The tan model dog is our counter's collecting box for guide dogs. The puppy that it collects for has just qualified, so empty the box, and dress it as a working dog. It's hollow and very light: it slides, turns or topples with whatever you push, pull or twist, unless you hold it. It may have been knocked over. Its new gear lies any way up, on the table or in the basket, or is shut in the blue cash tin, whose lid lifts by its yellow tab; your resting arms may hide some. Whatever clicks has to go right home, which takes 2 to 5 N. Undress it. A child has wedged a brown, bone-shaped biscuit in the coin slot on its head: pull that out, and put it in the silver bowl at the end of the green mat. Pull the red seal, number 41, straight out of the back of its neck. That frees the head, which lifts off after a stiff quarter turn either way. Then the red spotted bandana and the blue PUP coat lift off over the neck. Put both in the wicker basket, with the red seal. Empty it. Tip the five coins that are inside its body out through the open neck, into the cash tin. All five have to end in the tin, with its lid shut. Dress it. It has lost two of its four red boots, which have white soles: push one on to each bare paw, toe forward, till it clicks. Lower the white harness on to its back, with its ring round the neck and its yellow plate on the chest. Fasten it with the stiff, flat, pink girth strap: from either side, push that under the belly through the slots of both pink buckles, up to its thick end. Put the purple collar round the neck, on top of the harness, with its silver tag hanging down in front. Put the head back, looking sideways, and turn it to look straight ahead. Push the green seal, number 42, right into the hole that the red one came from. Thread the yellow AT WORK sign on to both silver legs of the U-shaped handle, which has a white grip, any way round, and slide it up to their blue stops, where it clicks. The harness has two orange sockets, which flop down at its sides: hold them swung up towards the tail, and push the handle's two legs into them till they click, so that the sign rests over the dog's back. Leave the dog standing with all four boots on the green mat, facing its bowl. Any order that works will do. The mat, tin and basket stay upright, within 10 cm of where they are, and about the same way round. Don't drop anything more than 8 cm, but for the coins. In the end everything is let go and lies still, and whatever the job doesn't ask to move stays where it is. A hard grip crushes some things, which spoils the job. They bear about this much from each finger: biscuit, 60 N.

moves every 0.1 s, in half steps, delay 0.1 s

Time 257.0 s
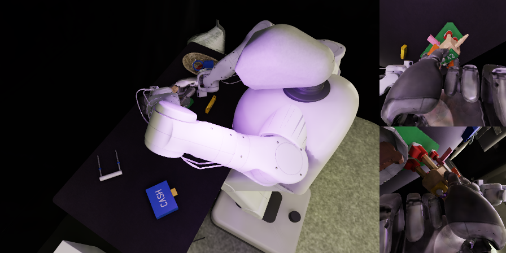C560 R481740427448550431581501441055e583670461 L464724402497600495420501559023e491623322

hold
hold
L501500502503498505490
L503500505506498510490
L505500504506498510490
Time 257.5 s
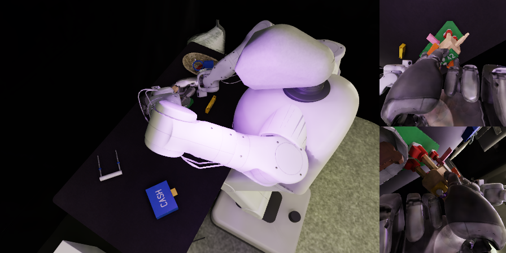C560 R481740427448550431581501441055e583670461 L464724402494600497419496559023e491623322

L504500502504498507490
L502500503e510484520
L503500505501498502490e513482525
L504500507
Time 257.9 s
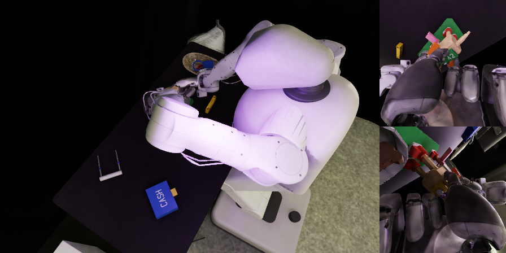C560 R481740427448550431581501441055e583670461 L465724403490600499418492557023e492622324

L505500504502500503490
L505500504
L503500505e512486523
L503500505e515482528
